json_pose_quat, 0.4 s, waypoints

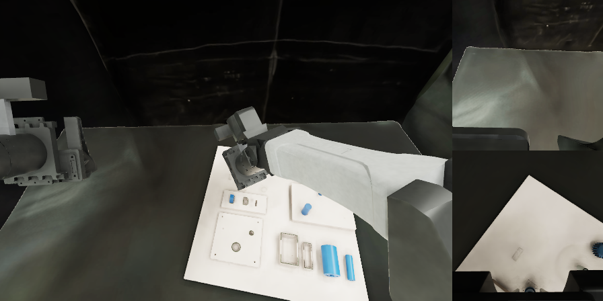R 379 -92 32, 43 18 -89, 38 -93 0, 26. L 334 249 215, 73 1 -69, -1 -100 -2, 74. Camera 86 -31 546, 63 -3 -78, -7 -100 -2
{"right": {"position": [0.379, -0.092, 0.032], "rotation": [0.047, -0.953, -0.187, -0.234], "gripper": 0.026}, "left": {"position": [0.334, 0.249, 0.215], "rotation": [0.007, -0.918, 0.008, -0.396], "gripper": 0.074}}

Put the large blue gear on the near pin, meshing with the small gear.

{"right": {"position": [0.380, -0.097, 0.066], "rotation": [0.046, -0.951, -0.176, -0.250], "gripper": 0.022}, "left": {"rotation": [0.007, -0.919, 0.009, -0.395]}}
